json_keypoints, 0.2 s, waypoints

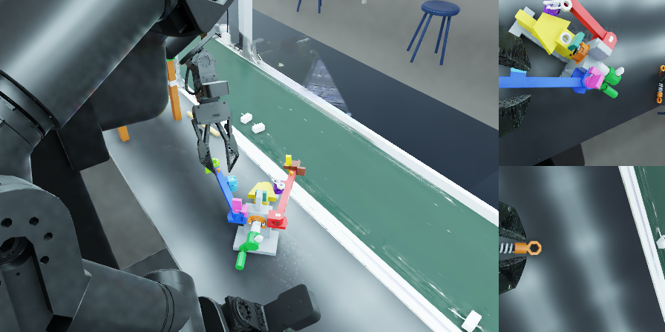R 62 -442 18, 55 -24 -80, -40 -92 0, 22. L 142 -18 125, -14 -51 -85, -97 25 1, 31. Camera -169 -601 717, 42 62 -66, 83 -56 0
{"right": {"points": [-5.1, -412.9, 113.1, 69.9, -422.5, 17.6, 53.2, -461.0, 17.6]}, "left": {"points": [158.5, 43.4, 226.8, 117.4, -11.2, 124.9, 166.9, -23.9, 124.5]}}

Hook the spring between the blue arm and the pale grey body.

{"right": {"points": [-5.3, -412.5, 113.2, 65.1, -432.4, 17.6, 57.2, -450.8, 17.7]}, "left": {"points": [158.6, 43.4, 226.8, 117.1, -11.1, 124.9, 167.4, -24.0, 124.6]}}
